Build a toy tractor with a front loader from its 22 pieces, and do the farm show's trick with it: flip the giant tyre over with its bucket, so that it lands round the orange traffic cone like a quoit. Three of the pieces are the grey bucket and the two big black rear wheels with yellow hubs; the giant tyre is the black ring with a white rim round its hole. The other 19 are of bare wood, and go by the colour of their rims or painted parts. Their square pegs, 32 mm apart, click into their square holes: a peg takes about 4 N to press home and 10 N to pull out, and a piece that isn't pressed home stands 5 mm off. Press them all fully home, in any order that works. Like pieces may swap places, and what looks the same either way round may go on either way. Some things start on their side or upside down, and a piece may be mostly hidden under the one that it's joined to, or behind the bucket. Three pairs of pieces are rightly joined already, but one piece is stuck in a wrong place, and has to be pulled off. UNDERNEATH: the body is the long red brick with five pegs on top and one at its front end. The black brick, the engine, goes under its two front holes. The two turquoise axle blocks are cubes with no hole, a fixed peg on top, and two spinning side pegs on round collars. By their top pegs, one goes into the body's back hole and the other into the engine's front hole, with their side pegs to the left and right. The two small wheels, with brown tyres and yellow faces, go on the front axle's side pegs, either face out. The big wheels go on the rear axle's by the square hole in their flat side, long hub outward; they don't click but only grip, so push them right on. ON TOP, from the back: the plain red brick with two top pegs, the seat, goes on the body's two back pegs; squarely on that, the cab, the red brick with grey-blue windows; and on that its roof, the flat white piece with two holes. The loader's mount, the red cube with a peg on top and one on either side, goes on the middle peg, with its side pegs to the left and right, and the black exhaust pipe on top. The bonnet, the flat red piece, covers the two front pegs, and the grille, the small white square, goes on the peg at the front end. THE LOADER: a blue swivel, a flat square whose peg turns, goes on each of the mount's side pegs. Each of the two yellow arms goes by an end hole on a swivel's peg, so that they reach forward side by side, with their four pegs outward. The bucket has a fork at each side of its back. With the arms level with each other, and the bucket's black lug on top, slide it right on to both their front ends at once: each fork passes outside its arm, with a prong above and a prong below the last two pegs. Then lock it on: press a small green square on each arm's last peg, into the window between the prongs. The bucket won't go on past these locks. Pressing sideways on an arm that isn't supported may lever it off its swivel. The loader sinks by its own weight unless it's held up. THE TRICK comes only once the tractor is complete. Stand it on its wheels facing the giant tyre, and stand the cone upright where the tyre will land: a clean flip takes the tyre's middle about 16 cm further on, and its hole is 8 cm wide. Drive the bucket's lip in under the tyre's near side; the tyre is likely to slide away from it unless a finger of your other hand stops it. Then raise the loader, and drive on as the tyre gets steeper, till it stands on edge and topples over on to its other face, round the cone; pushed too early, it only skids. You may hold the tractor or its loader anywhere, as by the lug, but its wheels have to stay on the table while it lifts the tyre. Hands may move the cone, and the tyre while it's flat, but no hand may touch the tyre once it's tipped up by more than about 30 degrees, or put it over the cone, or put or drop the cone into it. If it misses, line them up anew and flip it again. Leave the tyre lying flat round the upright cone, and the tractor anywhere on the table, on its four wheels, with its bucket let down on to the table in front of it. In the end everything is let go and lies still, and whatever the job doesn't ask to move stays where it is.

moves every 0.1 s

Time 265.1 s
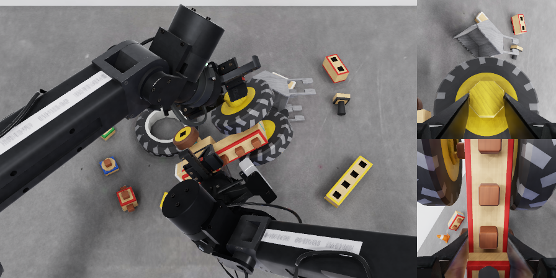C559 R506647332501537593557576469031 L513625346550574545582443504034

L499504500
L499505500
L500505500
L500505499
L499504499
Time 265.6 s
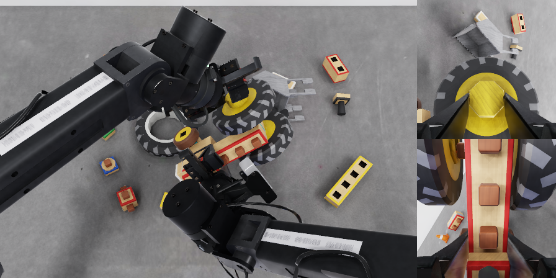C559 R506647332501537593557576469031 L514625346550574545582443504034

L499504500
L499504499
L499504499
L499504499
L499503499
L499503499
L499503499
L500503499
L500503499
L499502499
L499502499
L500502499
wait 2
L498501500
L496501501
L497502502
L499500503
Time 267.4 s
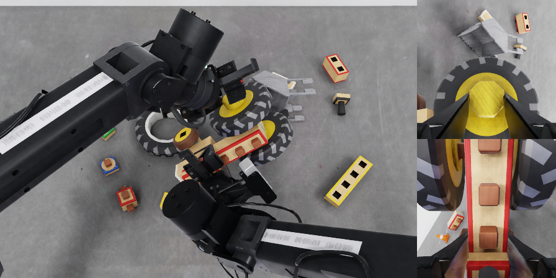C559 R506647332501537593557576469031 L513627346549575544582443506034

L498500502
L497500501
L498499499
L499497498
L500496499
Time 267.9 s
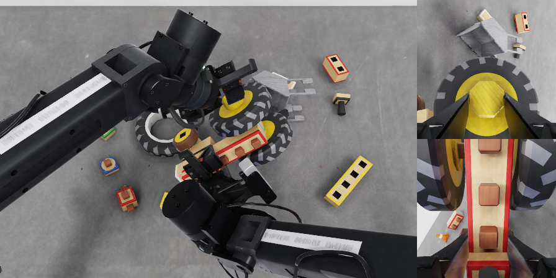C559 R506647332501537593557576469031 L512627346550575544582443505034

L501496501
L500497501
L500498502
L500499502
L500500502
hold
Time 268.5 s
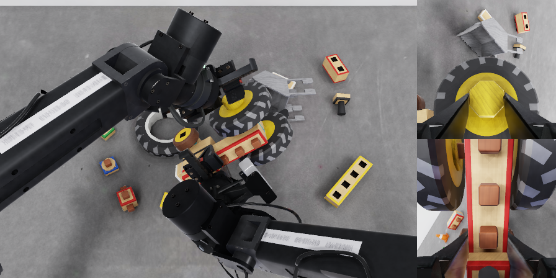C559 R506647332501537593557576469031 L513627346550575544582443505034

hold
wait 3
L498499501
hold
hold
hold
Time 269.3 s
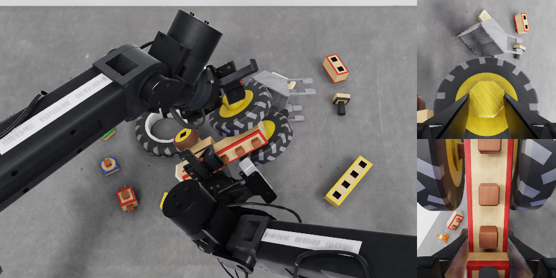C559 R506647332501537593557576469031 L513627346549575544582443505034

hold
hold
R499499500 L502501498498500500490
R497498500500499500490 L504502496497500501490
R497498500 L504502495496499501490
R496499499500498500490 L504503496496498500490
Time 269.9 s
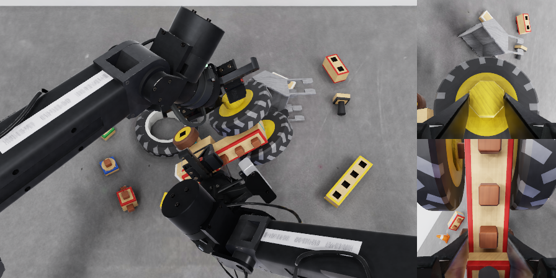C559 R506647332502537593557576469031 L512626346548576544583444507034

R496500499 L505503496496499500490
R495500499 L505503495496500499490
R495500499499497501490 L505503495496500499490
R495501499499497501490 L506503495497501498490
R494501499499497501490 L507503495497502498490
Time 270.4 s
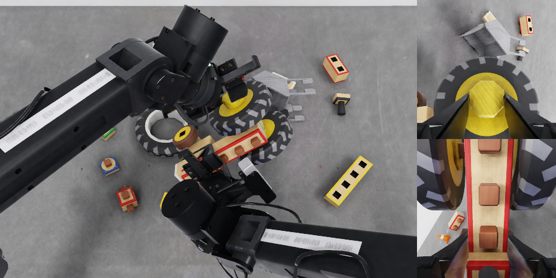C559 R506646332501536593557576469031 L512626346546577544583445510034

R494501498499497501490 L507502495497502498490
R495499499 L505504495497502499490
R497499500500498500490 L504507495497501500490
R498500500499499500490 L503506497
R500500500 L501505498498500500490
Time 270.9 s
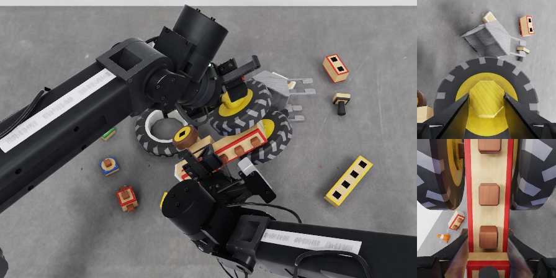C559 R506647332501537593557576469031 L512626346546577544583445510034

R501501500499500501490 L501505499
R501502500 L501503500499500499490
L501503500
L502503499
L502502499
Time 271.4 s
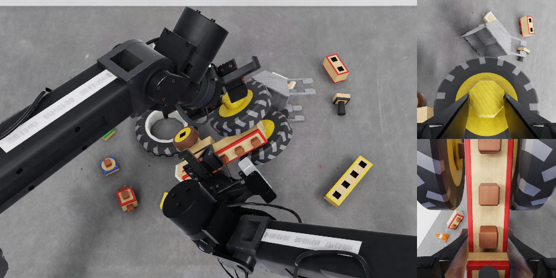C559 R506647332501537593558576469031 L512627346546577545583445510034

L502502499
L501502499
L501502499
L501501499
L502501499
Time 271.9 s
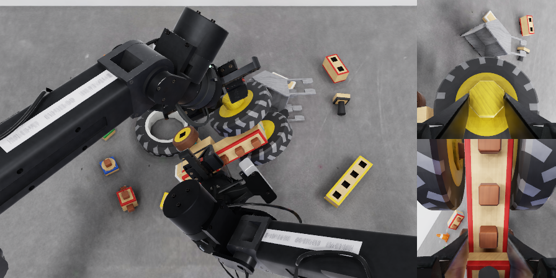C559 R506647332501537593557576469031 L513627346546577544583445510034

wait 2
R498500500 L502500498
R497500499 L504499496499501499490
R497500500500499500490 L504499497
R497500500 L505498497
R496500499499498500490 L506498496
R496501499 L506498496
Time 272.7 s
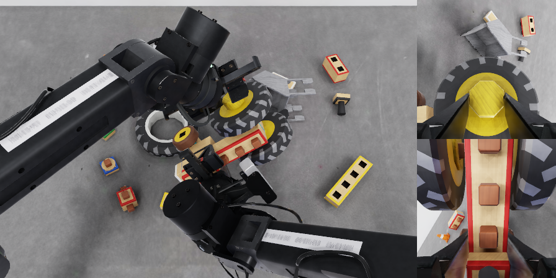C559 R506647332501537593556577469031 L513627346545577544583445511034

R496502499 L506497496499502498490
R495502499 L507497496499503497490
R495501499499497500490 L508497495499503497490
R494501499499497500490 L508497495499503497490
R495501499 L506499495499502498490
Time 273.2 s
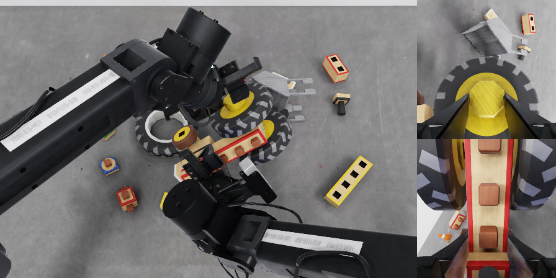C559 R505647332500537593556577469031 L513627346546578543583445512034

R495500499500498499490 L506501494499503499490
R497499500 L505502494499502500490
R498498500501499500490 L503504495
R499499500500500499490 L502502497500501500490
R500500500 L500500500500500500490
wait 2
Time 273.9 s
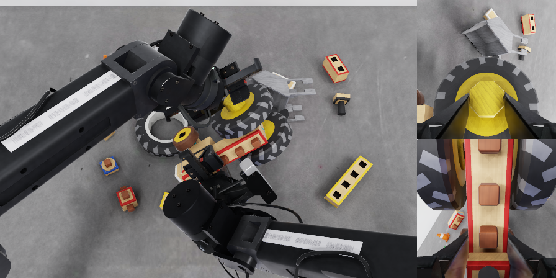C559 R506647332501537593556577469031 L513628346546578544583445511034

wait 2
R498496501 L503504495498501500490
R496494500501499501490 L506509490497503501490
R494491501503498501490 L508513487496504501490
R492487501504498502490 L510516484494504501490
R493488502503498501490 L509513485494504500490
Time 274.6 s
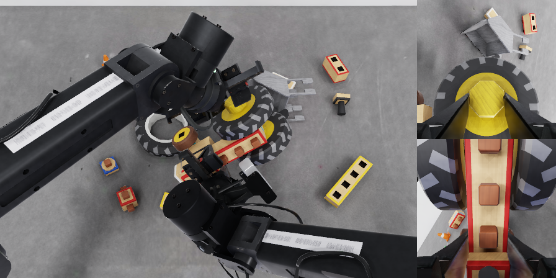C559 R505647332500537593557577470031 L514629345545578544583445512034

R493489501503498501490 L509513485494504500490
R493489501503498501490 L509513485495505500490
R495492501502499501490 L507510488496504500490
R496494501 L506507491496503500490
R497496500501500501490 L505506493497503500490
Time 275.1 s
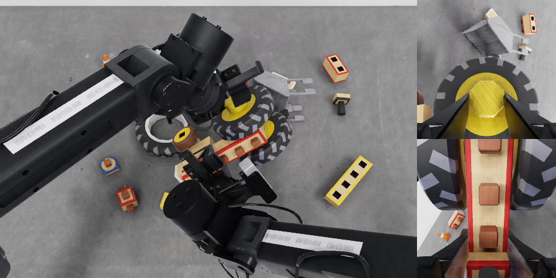C559 R506647332500537593557576469031 L514629345545577544583445512034

R497496500 L505506493497503500490
R498497500 L504504494498502500490
R499499500500500500490 L503502496
R500500500 L501500499500501500490
R500501500 L501499499
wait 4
L501500499500501499514
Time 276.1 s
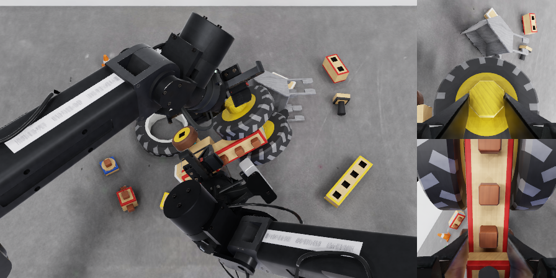C559 R506647332500537593556577470031 L514629345545578544583446511034

L501500499500500499512
L501500499500500499509
R501502499 L501495503
R501502499 L500495503
R501502499 L500496503
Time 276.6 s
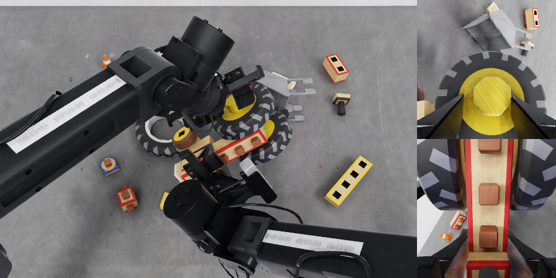C559 R506646332500536593556577470031 L514630344546579542583446511044

R500502499 L500496503
R500502499 L500496503
L500497502
L500497501
L500498501
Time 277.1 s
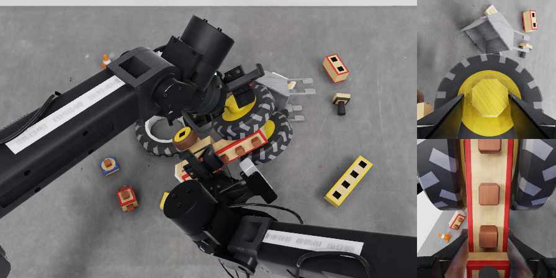C559 R506647332501536593557577470031 L514630345546578543583445511044

hold
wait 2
L497495497
L493489493
L486483491500499500500
L481482492499498501500
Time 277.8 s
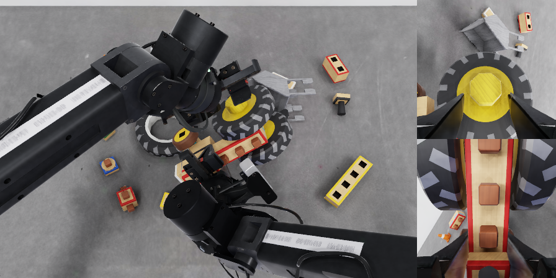C559 R506647332500536593556577470031 L512625343547577544582444510044

R501495499498499498490 L477494506499495501500
R503490497497498497490 L473506520498493501500
R505486496497498496490 L473512527498492501500
R506488496495496492490 L478516528499493501500
R506491495492495489490 L483518529499493500500
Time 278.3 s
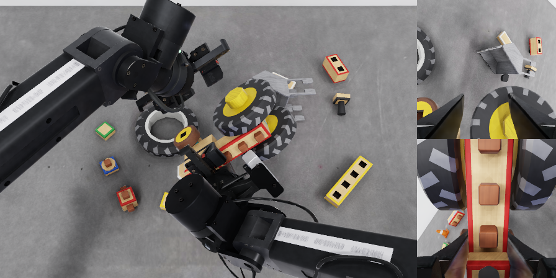C559 R507641330499542591562571468031 L500625352540577549581445521044

R506494495492494489490 L485517527499494500500
R508495494490493487490 L492511515499497500500
R509494493488492486490 L498504505
R510494491487491486490
R511496491486490485490 L502502500
